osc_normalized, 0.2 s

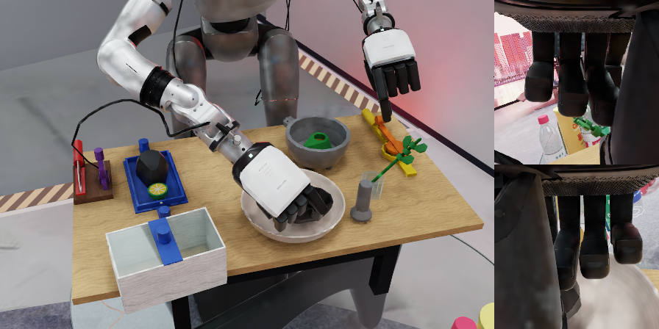R 297 9 224, -30 46 -83, 87 50 -4, 47, tips 6 79 205, -10 179 199, -14 78 131, -32 79 122, -51 87 115. L 170 235 302, 25 -24 -94, -81 48 -34, 29, tips -57 -96 195, -71 -171 185, -50 -79 119, -66 -78 108, -83 -83 96. Camera 949 -281 874, -76 22 -62, 28 96 0

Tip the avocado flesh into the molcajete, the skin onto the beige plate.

[-0.004, 0.002, -0.023, 0.007, -0.003, 0.005, 0.33, 0.000, 0.000, 0.000, 0.000, 0.000, 0.000, 0.000, 0.000, 0.000, 0.000, 0.000, 0.000, 0.000, 0.000, 0.000, 0.000, 0.000, 0.000, 0.000, 0.000, 0.000, 0.34, 0.000, 0.000, 0.000, 0.000, 0.000, 0.000, 0.000, 0.000, 0.000, 0.000, 0.000, 0.000, 0.000, 0.000, 0.000]
